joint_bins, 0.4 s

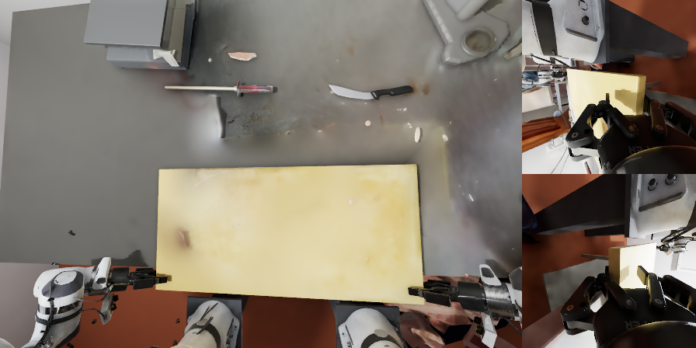R joints -60 24 -3 -146 19 113 -85, 144 -399 20, -11 83 -54, 0 55 84, 60. L joints 67 28 -1 -138 -15 108 79, 149 444 22, -11 -83 -54, -1 54 -84, 64. Camera 464 -3 833, 6 11 -99, 0 -99 -11

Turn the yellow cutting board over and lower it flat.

128 128 128 128 128 128 128 175 128 128 128 128 128 128 128 187
